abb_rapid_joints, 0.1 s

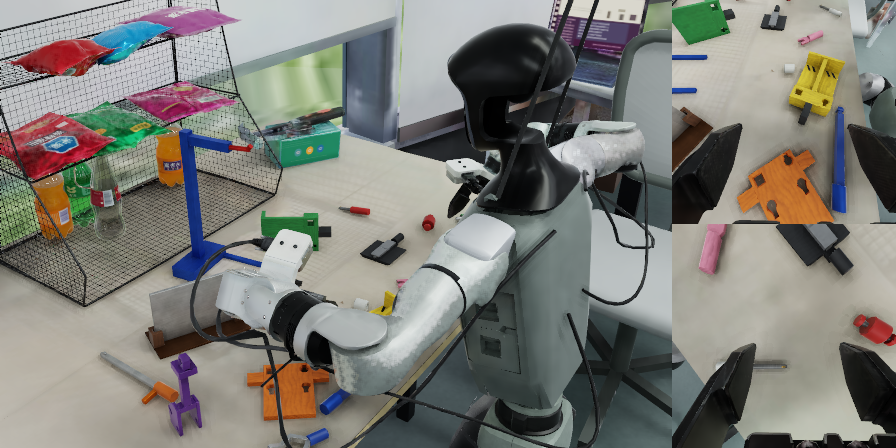R joints 31 -77 -26 -10 34 20 58, 190 -291 56, 35 39 -85, 77 -64 2, 67. L joints -18 84 -13 -8 -49 8 -70, 227 145 122, 6 -81 -59, -100 -9 3, 82. Camera -261 819 710, 48 -73 -49, -84 -55 0
T_ROB_R: MoveAbsJ [31.3,-77.1,-26.4,-10.0,33.7,20.4,58.3], vmax, fine, tool0;
T_ROB_R: g_MoveTo 66.6;
T_ROB_L: MoveAbsJ [-17.8,84.2,-12.6,-8.2,-49.3,7.9,-70.0], vmax, fine, tool0;
T_ROB_L: g_MoveTo 82.0;

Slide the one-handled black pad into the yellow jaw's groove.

T_ROB_R: MoveAbsJ [16.0,-83.3,-10.6,-3.1,31.8,16.1,62.2], vmax, fine, tool0;
T_ROB_R: g_MoveTo 66.1;
T_ROB_L: MoveAbsJ [-23.7,74.9,-20.2,-4.6,-40.7,4.0,-74.4], vmax, fine, tool0;
